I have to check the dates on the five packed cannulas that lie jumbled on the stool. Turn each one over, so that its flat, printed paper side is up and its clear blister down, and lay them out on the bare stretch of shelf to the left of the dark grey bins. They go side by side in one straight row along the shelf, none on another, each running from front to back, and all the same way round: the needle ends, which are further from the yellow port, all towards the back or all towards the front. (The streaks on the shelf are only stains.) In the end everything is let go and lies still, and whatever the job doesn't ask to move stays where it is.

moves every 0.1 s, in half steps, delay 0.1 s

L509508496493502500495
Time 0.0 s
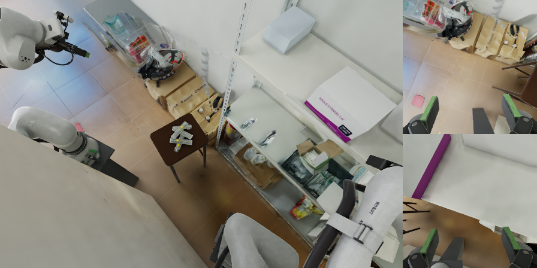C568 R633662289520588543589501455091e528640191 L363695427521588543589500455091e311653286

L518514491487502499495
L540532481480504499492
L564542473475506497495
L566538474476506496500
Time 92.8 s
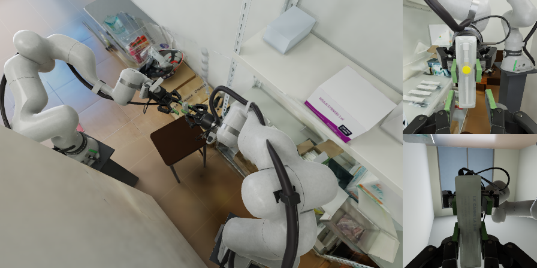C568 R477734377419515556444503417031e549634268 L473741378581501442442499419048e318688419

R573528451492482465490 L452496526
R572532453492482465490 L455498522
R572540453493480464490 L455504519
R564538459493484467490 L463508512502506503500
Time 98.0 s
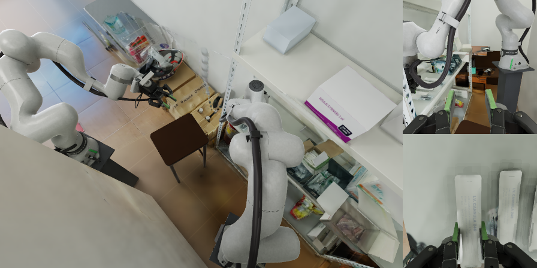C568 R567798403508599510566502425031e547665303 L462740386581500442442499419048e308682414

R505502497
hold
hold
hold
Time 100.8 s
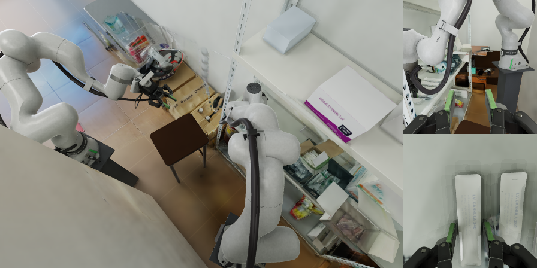C568 R568805403511599509565499424044e547669305 L462740386581500442442499419048e308682414

R500448478
R503424460
R508422431
R512428404
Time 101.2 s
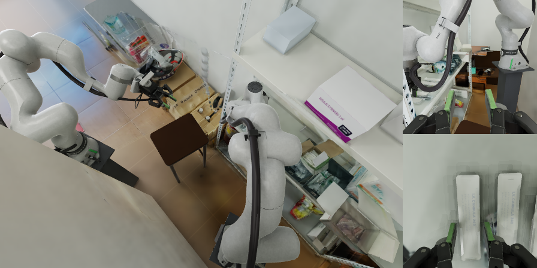C568 R569800402510599510565501424044e547666303 L462740386581500442442499419048e308682414

R514444400
R516454399
R517462408
R516466418
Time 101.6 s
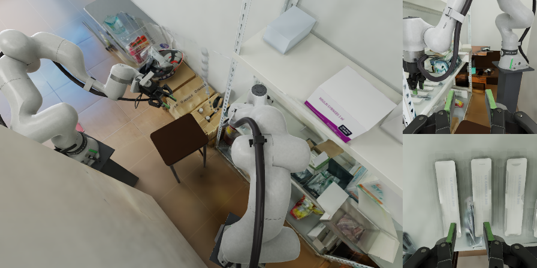C568 R570794392510599509564501423044e548657297 L462740386581500442442499419048e308682414

R514470429501494497500
R511472440501494497500
R510476456500494496500
R511466457498494497500
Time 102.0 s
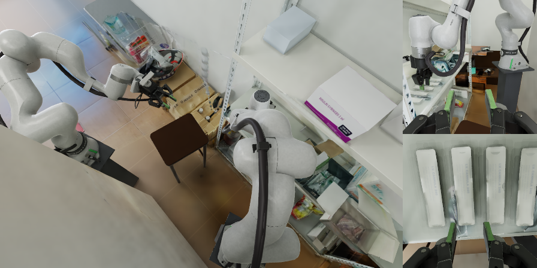C568 R571792383509599509564501423044e548651292 L462740386581500442442499419048e308682414

R514456455500494496500
R511458462500494496500
R509466470500494496500
R506474477501494497500
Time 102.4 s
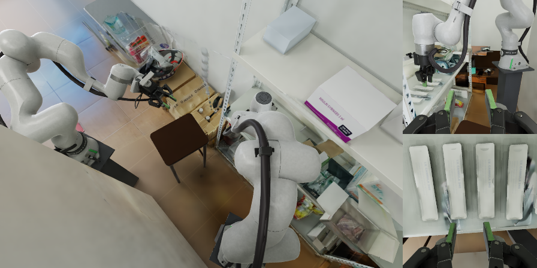C568 R572789380509599509564501423044e548648289 L462740386581500442442499419048e308682414

R506482484498494497500
R506486487498494497500
R507488488498494497500
R505488490498494497500
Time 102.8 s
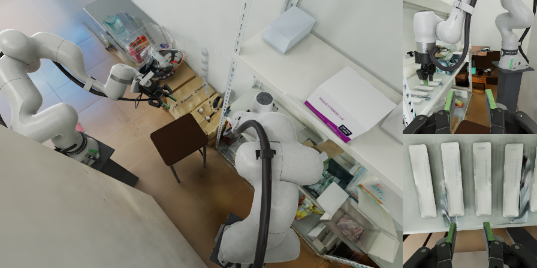C568 R572787378510599509564501423044e549647287 L462740386581500442442499419048e308682414

R502490492
R500494496
R498498497
hold
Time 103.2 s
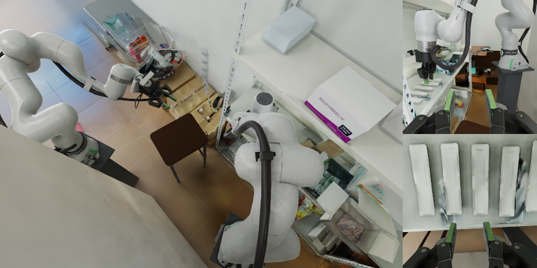C568 R573786377511599509566500425044e548646286 L462740386581500442442499419048e308682414

hold
hold
hold
hold
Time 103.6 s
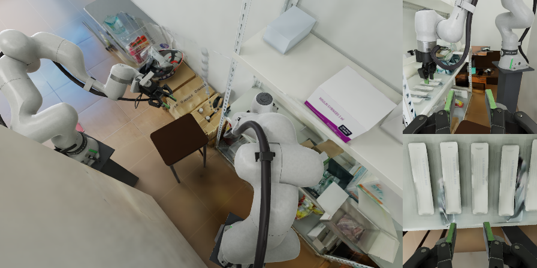C568 R572786377511599509566499425044e548645286 L462740386581500442442499419048e308682414

hold
hold
R500500504
R500500504
R500500504
R500500504
R500500504
R500500504
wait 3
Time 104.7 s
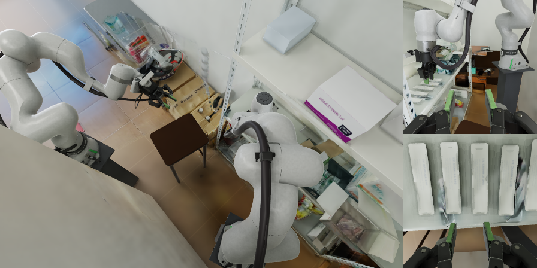C568 R572786377511599508566499425044e548645286 L462740386581500441441499419048e308682414

hold
hold
hold
hold
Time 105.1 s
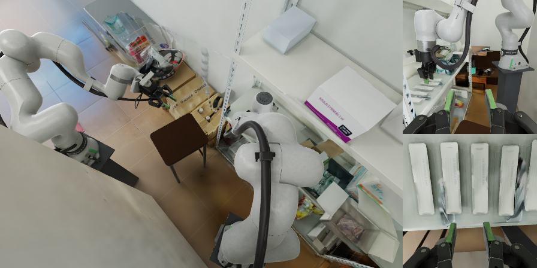C568 R572786377511599508566499425044e548645286 L462740386581500442442499419048e308682414

done
